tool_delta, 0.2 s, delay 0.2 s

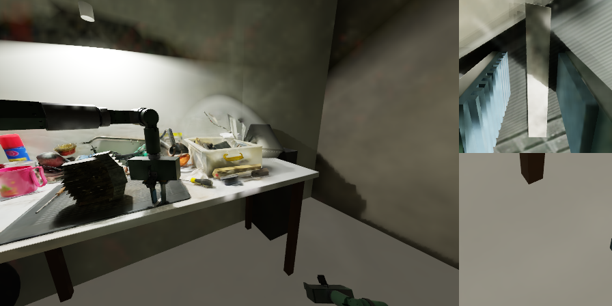R 406 774 568, 2 67 74, 100 -1 -2, 86. L -249 287 502, 0 100 0, -100 0 1, 26. Base. Camera 301, 0 23 97, 100 0 0

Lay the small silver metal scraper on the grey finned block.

R500500500500500500500 L500500500500500500474 B500500500
